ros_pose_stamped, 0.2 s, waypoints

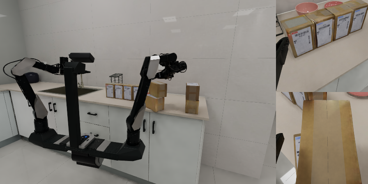R 306 -468 239, 76 50 -42, 55 -84 -1, 106. L 293 130 284, 73 -68 -8, -68 -73 -1, 105. Camera -737 -523 371, 95 20 -22, 21 -98 0
right_pose: {position: {x: 0.3060, y: -0.4678, z: 0.2394}, orientation: {x: -0.808, y: -0.238, z: -0.515, w: 0.159}}
right_gripper: {position: 0.1057}
left_pose: {position: {x: 0.2930, y: 0.1298, z: 0.2841}, orientation: {x: 0.683, y: -0.272, z: 0.632, w: 0.246}}
left_gripper: {position: 0.1053}

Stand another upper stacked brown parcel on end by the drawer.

right_pose: {position: {x: 0.3050, y: -0.4672, z: 0.2297}, orientation: {x: -0.809, y: -0.240, z: -0.513, w: 0.158}}
right_gripper: {position: 0.1060}
left_pose: {position: {x: 0.2930, y: 0.1297, z: 0.2841}, orientation: {x: 0.683, y: -0.272, z: 0.631, w: 0.246}}
left_gripper: {position: 0.1060}
